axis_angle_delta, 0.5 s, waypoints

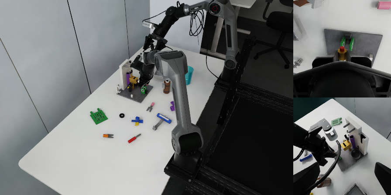R 416 -161 215, 20 71 -67, 85 -47 -24, 100. L 377 -40 84, 28 -23 -93, -5 97 -25, 17. Camera -106 758 851, 37 -63 -69, -86 -51 0

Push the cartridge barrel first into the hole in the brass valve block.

right position: 0.0 0.0 0.0; rotation: -0.74 0.40 0.54 0.1
left position: 0.9 0.1 0.2; rotation: 0.69 -0.66 -0.29 0.1; gripper: 0.0
